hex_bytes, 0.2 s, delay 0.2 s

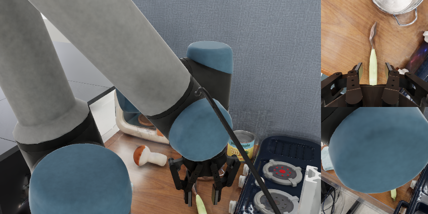R 82 439 546, 0 100 -1, 100 0 10, 43. Camera 479, 0 41 91, 100 0 0

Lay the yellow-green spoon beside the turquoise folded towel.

8008058188008008007F6
